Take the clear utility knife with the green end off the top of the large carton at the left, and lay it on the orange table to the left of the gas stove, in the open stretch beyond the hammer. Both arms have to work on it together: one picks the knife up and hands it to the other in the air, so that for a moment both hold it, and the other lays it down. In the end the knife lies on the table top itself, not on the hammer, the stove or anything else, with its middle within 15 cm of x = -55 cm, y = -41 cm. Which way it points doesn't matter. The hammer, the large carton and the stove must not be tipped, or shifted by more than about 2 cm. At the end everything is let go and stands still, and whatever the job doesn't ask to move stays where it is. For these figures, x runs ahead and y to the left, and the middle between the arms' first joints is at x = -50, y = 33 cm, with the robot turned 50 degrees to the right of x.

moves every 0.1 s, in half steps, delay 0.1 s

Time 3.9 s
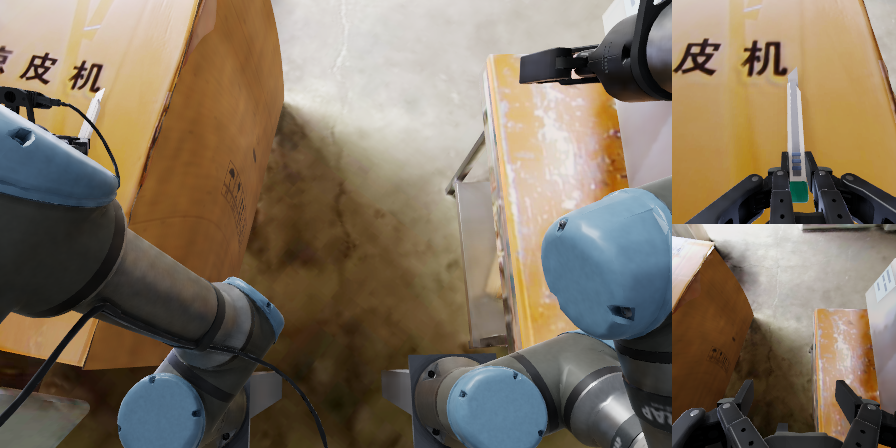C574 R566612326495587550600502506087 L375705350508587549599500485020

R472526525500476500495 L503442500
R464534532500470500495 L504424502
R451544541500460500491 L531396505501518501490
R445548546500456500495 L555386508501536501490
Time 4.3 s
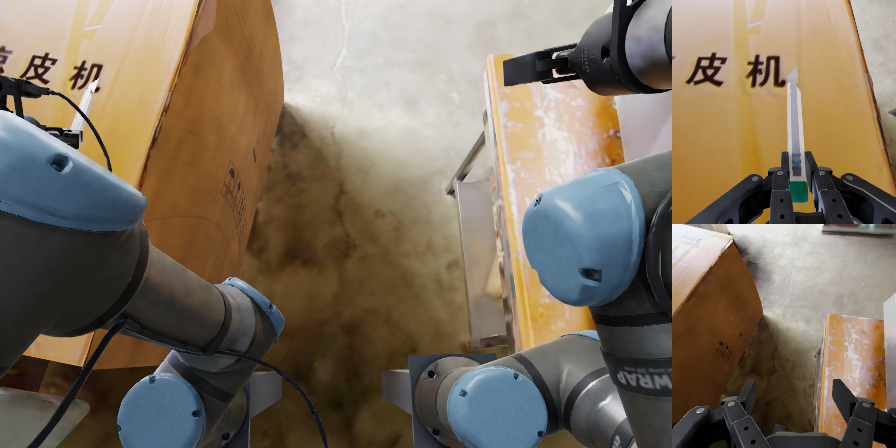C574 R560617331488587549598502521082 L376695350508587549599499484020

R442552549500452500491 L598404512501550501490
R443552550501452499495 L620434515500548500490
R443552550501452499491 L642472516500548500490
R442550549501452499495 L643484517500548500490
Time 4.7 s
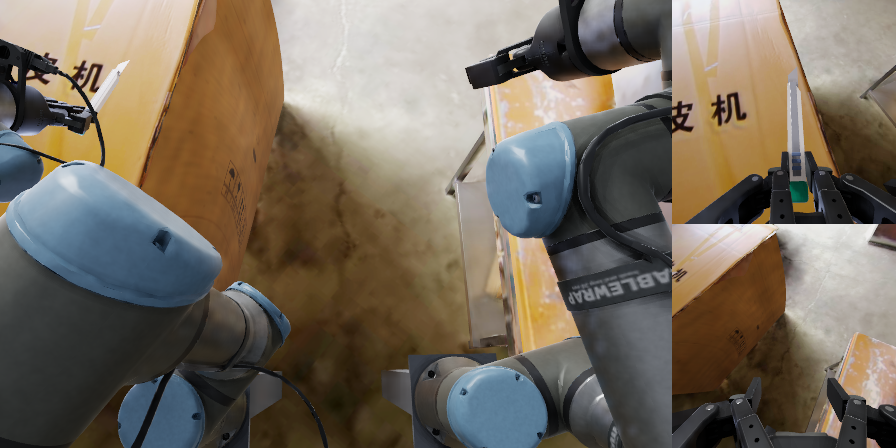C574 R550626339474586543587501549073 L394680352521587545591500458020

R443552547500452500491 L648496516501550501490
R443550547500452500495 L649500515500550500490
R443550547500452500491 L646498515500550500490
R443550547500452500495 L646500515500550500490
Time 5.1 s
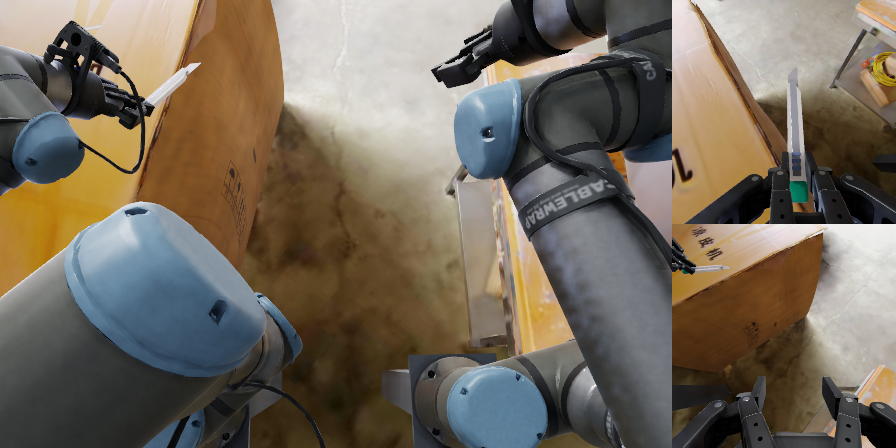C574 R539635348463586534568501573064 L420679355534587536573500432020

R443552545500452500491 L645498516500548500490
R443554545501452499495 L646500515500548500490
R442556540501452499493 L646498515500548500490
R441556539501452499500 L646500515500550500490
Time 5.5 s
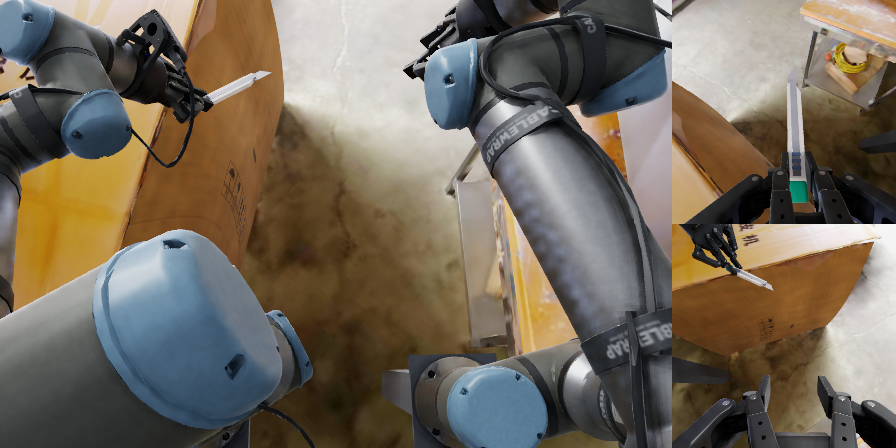C574 R529645356455587521543501590054 L447679358543587524549500413020

R443560535500452500500 L645500516500550500490
R443564532500452500500 L645500516500550500490
R452562521500458500500 L630500514500544500490
R458554513500464500500 L614500511500538500490
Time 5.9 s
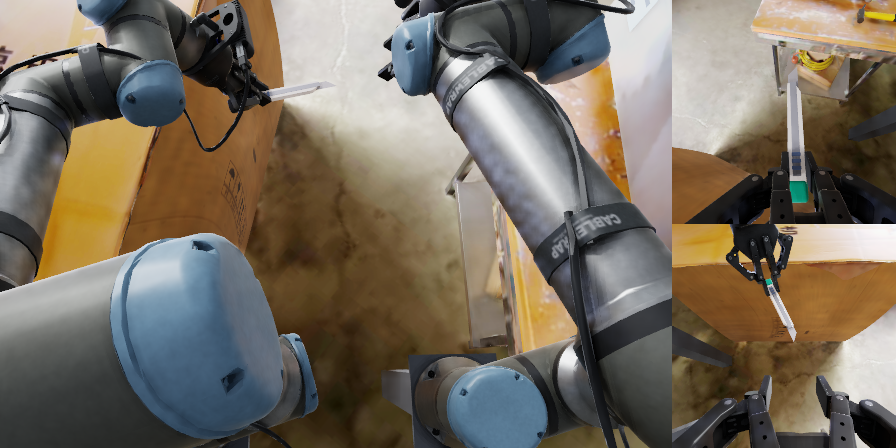C574 R519656362451587507514500599052 L473679361549587510520500402020

R471540504500474500500 L580500509500528500490
R479530503500480500500 L559500507500520500490
R490516501500490500500 L527500503500510500490
R496506501 L511502501
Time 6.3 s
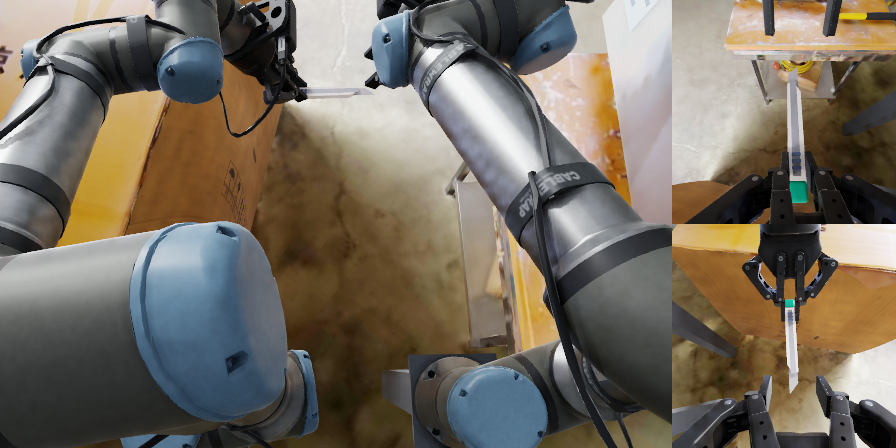C574 R514663363450587499498500600052 L487679362550587502503500400020

hold
hold
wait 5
R490514501
R482528500
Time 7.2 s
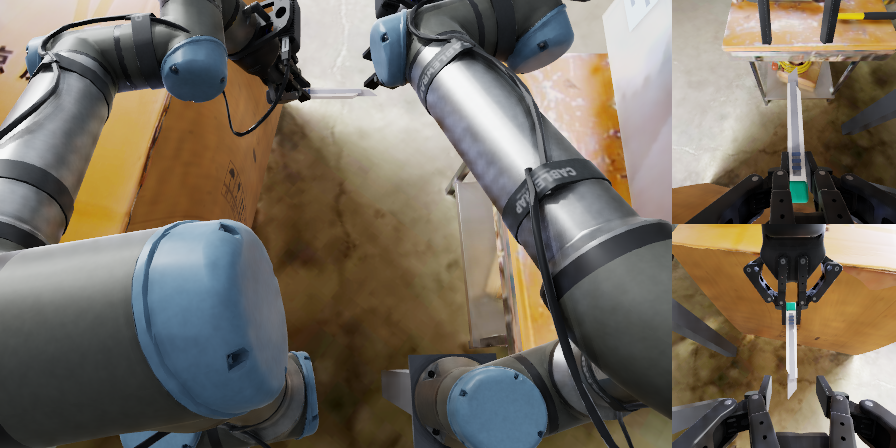C574 R514664363450587498497500600052 L488679362550587501502500400020

R470548500
R465560499
R466558498
R472550498
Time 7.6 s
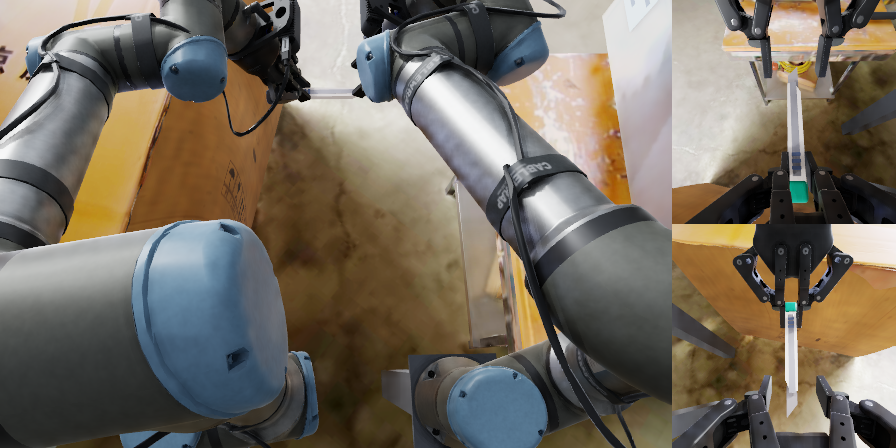C574 R508672363450587498497500600052 L488679362550587501502500400020

R482536497
R486528499
R493516498500500500460
R496510498500500500460
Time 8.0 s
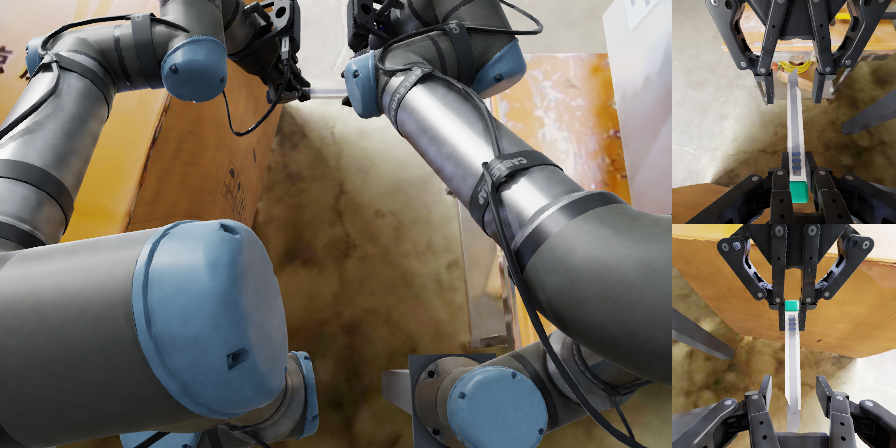C574 R505678363450587498497500600051 L488679362550587501502500400020

R499504499500500500460
R499504499500500500465
R500502500500500500480
R500502500500500500480
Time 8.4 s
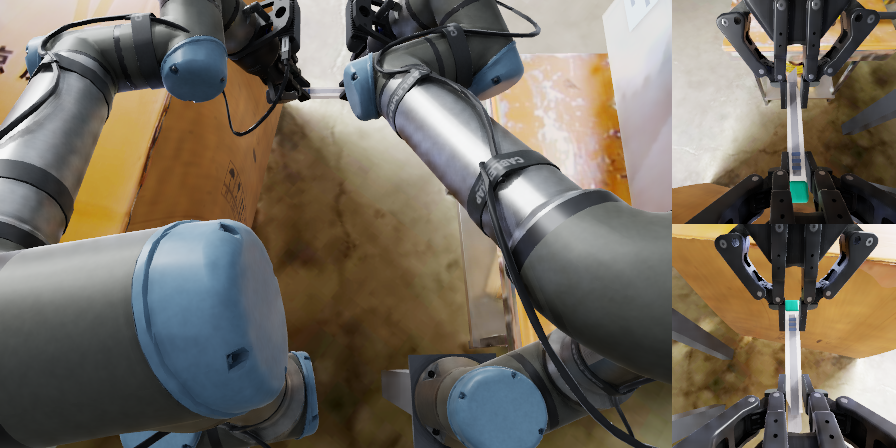C574 R504678363450587499497500600020 L488679362550587501502500400020

R501502499499500499480
hold
hold
hold
hold
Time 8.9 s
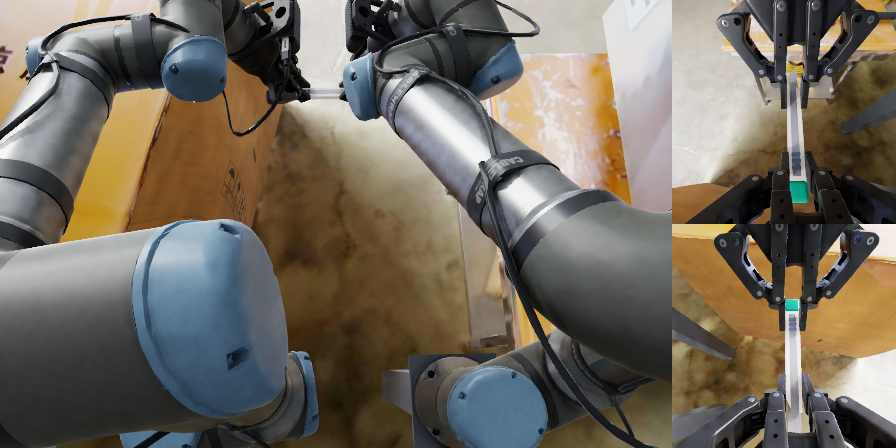C574 R504679363450587498497500600020 L488679362550587501502500400020

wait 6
L500498500500500500532
L500498500500500500532
L497496500500500500532
R503498500 L497494500500500500524
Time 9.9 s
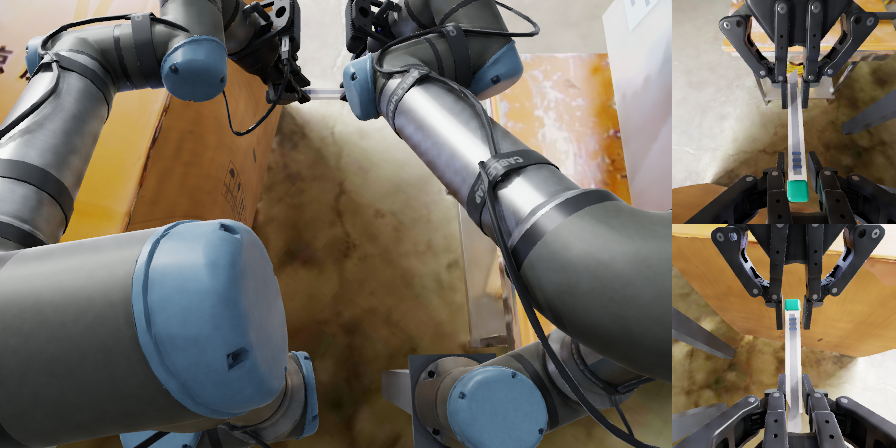C574 R505679363451587498497501600020 L488679362550587501502500400035

R521502500 L490482498500500500511
R541504498 L486472499
R580508496501506501490 L472450498
R604510497501512501490 L463436498
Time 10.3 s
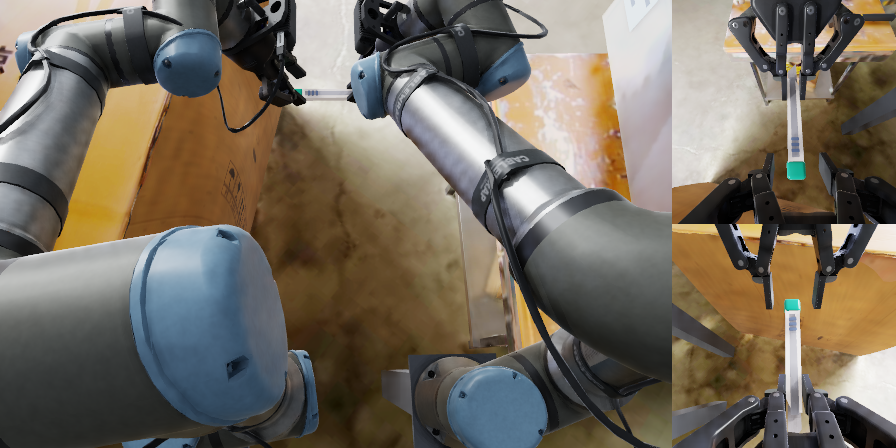C574 R509680363451587498497501600020 L486675362550587501502500400052

R633514497501532501490 L451416498
R645516498500546500490 L448408498
R655516497500556500490 L449412500
R653516498500556500490 L455424497
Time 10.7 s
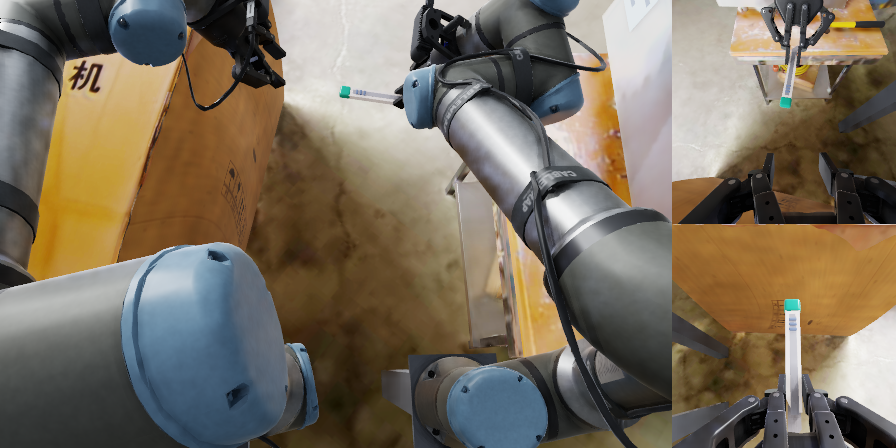C574 R533683362451587508518501598020 L478661362550587501502500400052

R652516497501556501490 L468446497
R653518495503558500490 L476458497
R655518497501556499490 L490480498
R655518497501556499490 L494490500
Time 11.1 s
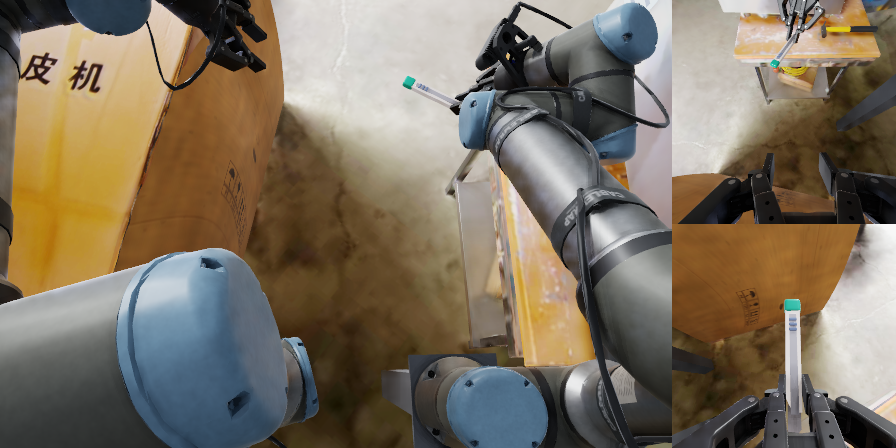C574 R561686362457587526551500586020 L472651362550587501502500400052

R655518497500556500490
R655522494500558500490
R653528495500558500490
R650536495500556500490
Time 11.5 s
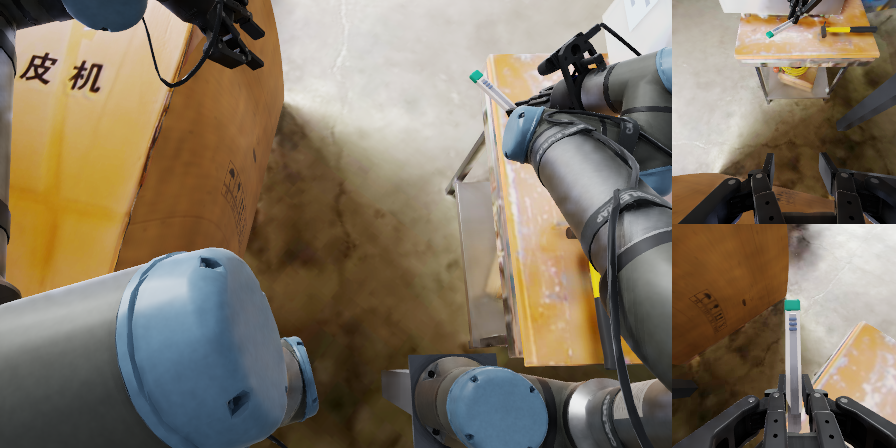C574 R589690361469587539578500562020 L472651362550587501502500400052

R642556495500556500490
R636570494500556500490
R615598497501556499490
R597616498500556500490
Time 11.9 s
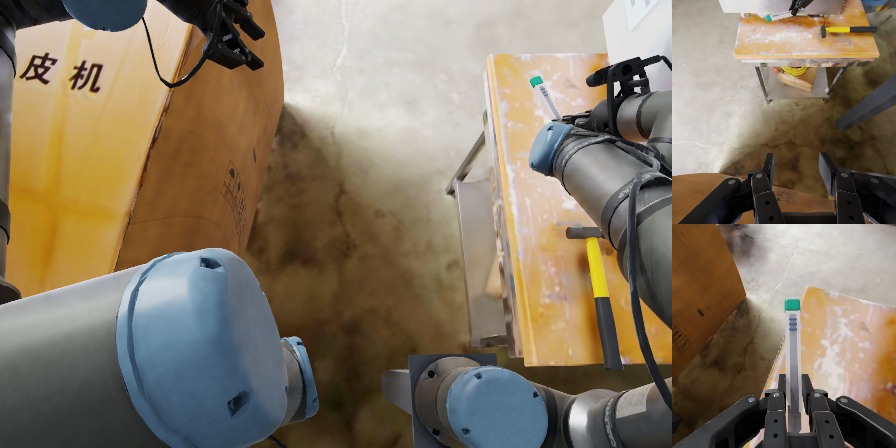C574 R614700360485587548595500531020 L472651362550587501502500400052

R557622498500546500490
R533612498500536500490
R509584498500516500490
R503562500500506500490
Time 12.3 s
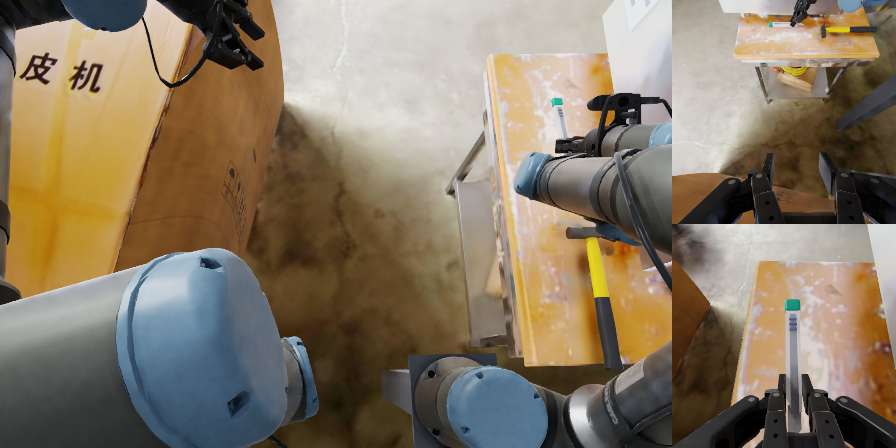C574 R625721360499587550600499504020 L472651362550587501502500400052

R500528500
R501512501
hold
hold
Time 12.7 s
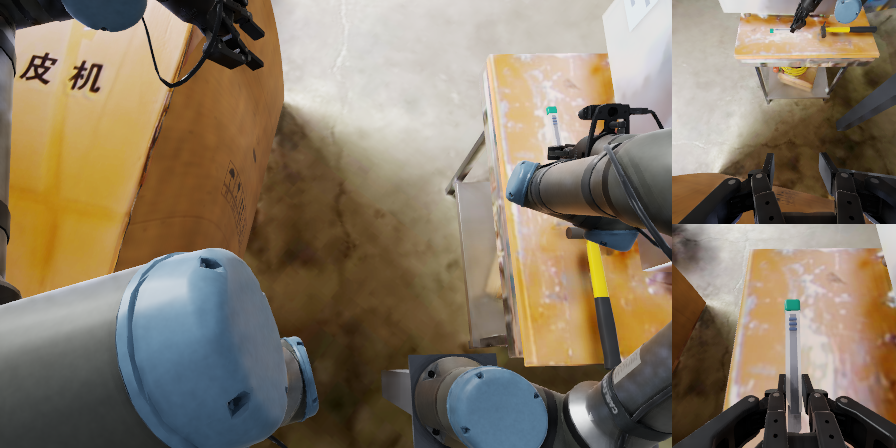C574 R625727360499587550600499503020 L472651362550587501502500400052

R500510500
R500524500
R500542500
R500552500
R501550501
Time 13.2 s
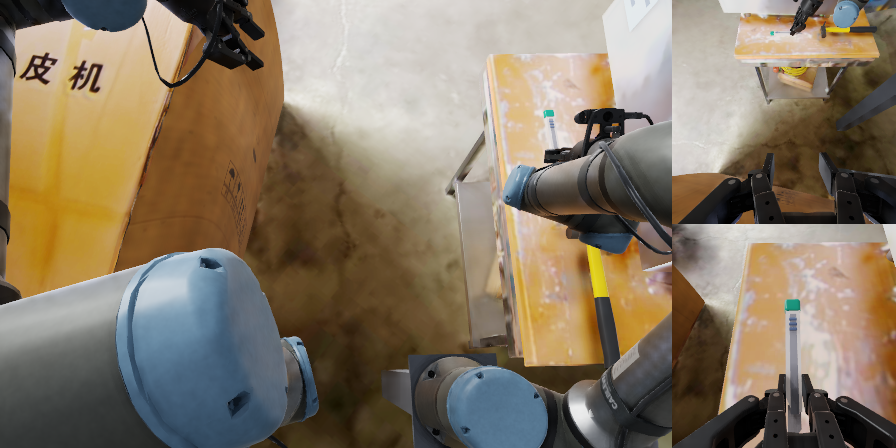C574 R625732360499587550600499503020 L472651362550587501502500400052

R501542501
R501530501
R500522500
R501512501
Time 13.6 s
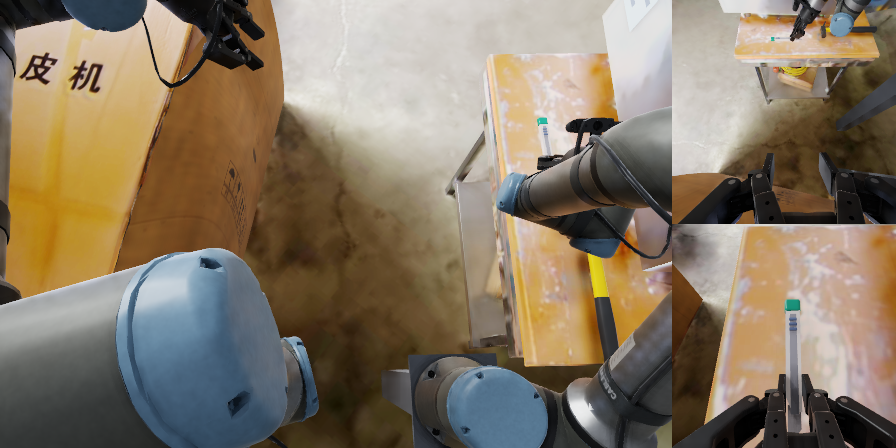C574 R625739360499587550600499503020 L472651362550587501502500400052

R501508501
hold
hold
hold
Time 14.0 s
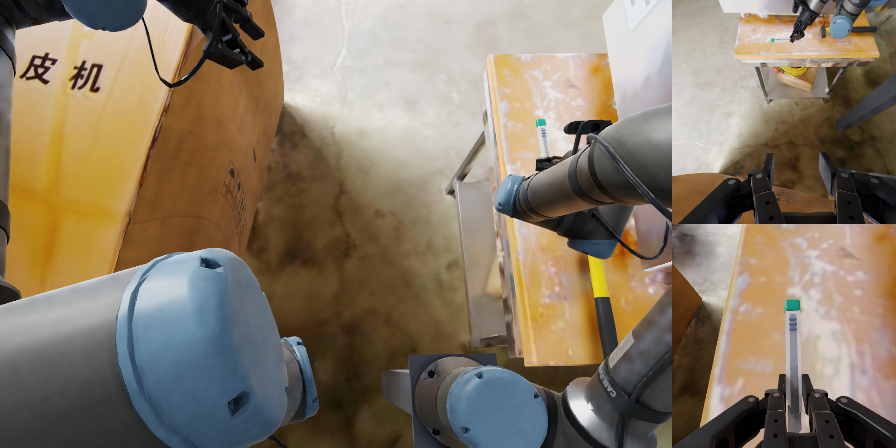C574 R625741360499587550600499503020 L472651362550587501502500400052

hold
R500498500500500500532
R500498500500500500532
R500494500500500500532
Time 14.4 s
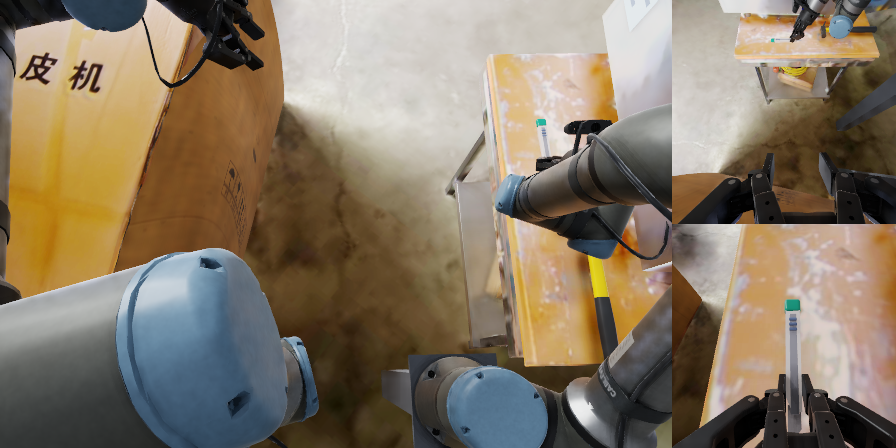C574 R625741360499587550600499503024 L472651362550587501502500400052

R500492500500500500522
R500470497500500500510
R499454496
R499418487
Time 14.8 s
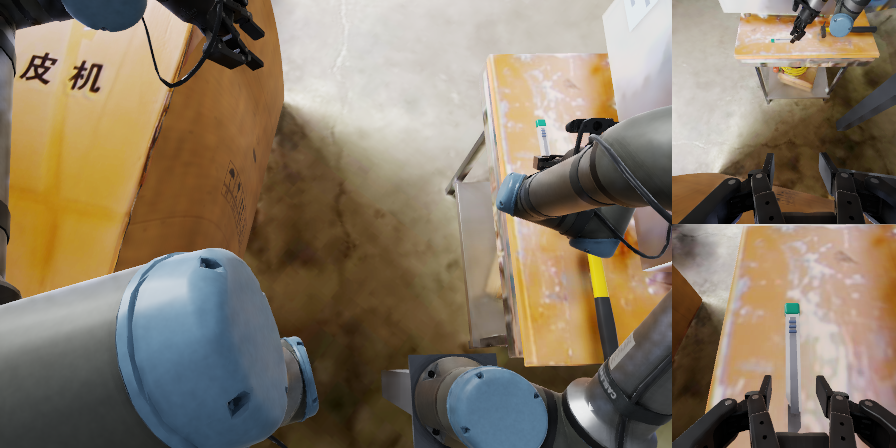C574 R625738360499587550600499503052 L472651362550587501502500400052

R500400482
R500390473
R499396472
R499422474
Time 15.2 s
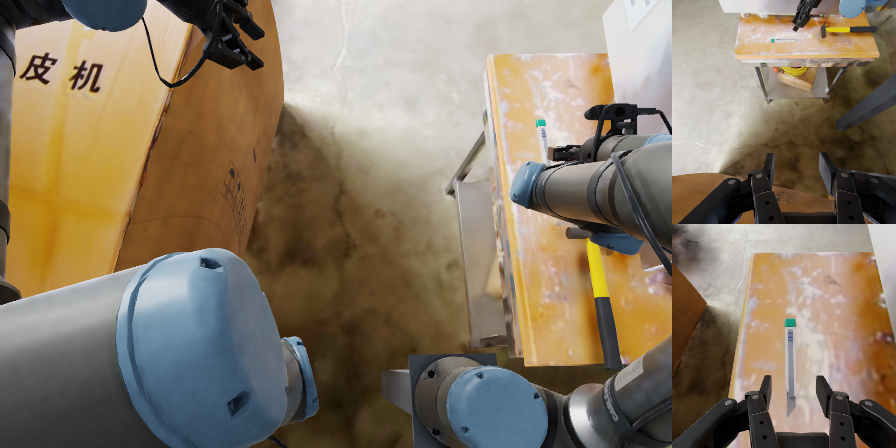C574 R625721357499587550600499503052 L472651362550587501502500400052

R500442482
R499476490
R499488496
hold
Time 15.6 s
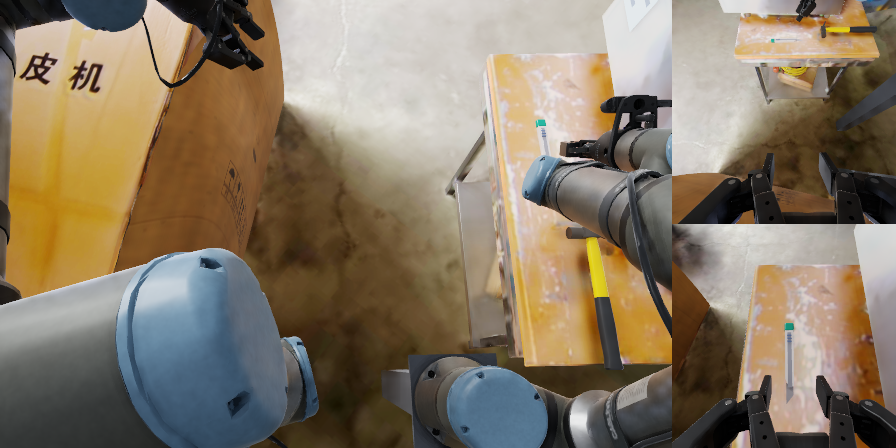C574 R625711354499587550600499503052 L472651362550587501502500400052

hold
hold
hold
hold
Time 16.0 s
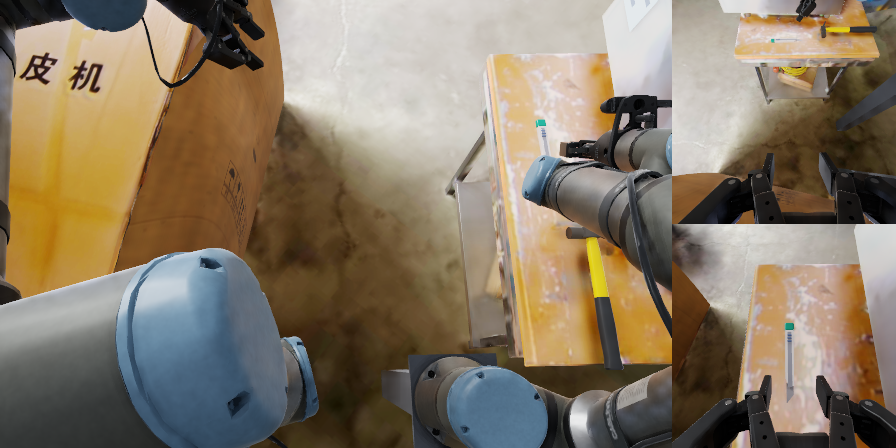C574 R625711354499587550600499503052 L472651362550587501502500400052

hold
hold
hold
hold
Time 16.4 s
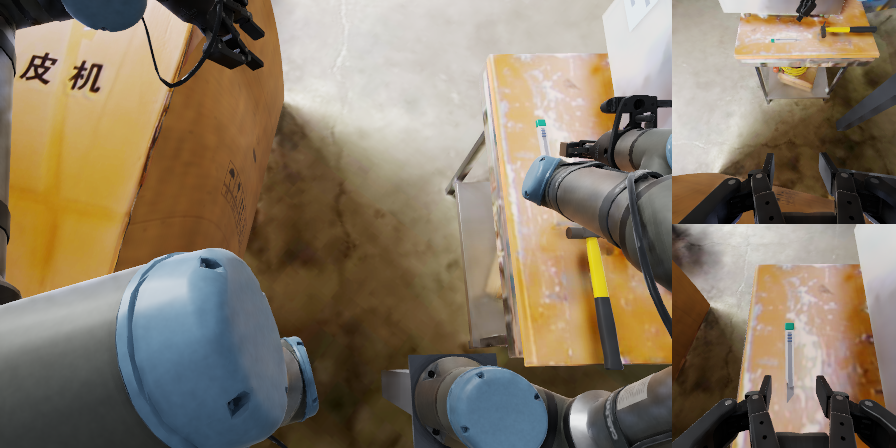C574 R625711354499587550600499503052 L472651362550587501502500400052

hold
hold
hold
hold
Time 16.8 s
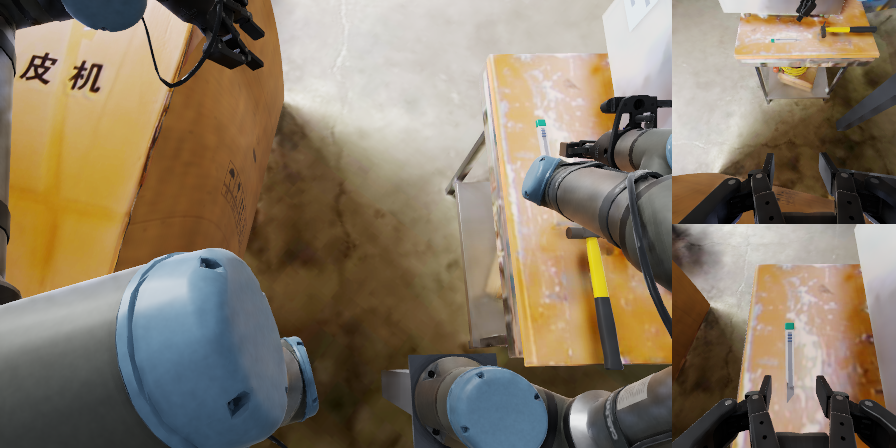C574 R625711354499587550600499503052 L472651362550587501502500400052

done
